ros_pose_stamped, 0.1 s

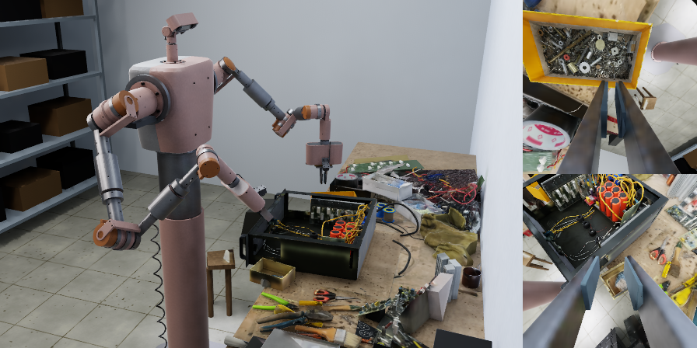R 453 -294 211, 44 47 -77, 73 -68 0, 27. L 490 307 113, 0 0 -100, -90 -43 0, 7. Camera 941 -1678 879, -32 88 -34, 94 34 0
right_pose: {position: {x: 0.4531, y: -0.2941, z: 0.2108}, orientation: {x: -0.861, y: -0.376, z: -0.314, w: 0.135}}
right_gripper: {position: 0.0266}
left_pose: {position: {x: 0.4901, y: 0.3073, z: 0.1129}, orientation: {x: -0.844, y: 0.536, z: -0.002, w: 0.002}}
left_gripper: {position: 0.0071}

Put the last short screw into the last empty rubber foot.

right_pose: {position: {x: 0.4530, y: -0.2939, z: 0.2109}, orientation: {x: -0.861, y: -0.377, z: -0.314, w: 0.135}}
right_gripper: {position: 0.0264}
left_pose: {position: {x: 0.4891, y: 0.3042, z: 0.0946}, orientation: {x: -0.825, y: 0.565, z: -0.009, w: -0.010}}
left_gripper: {position: 0.0078}
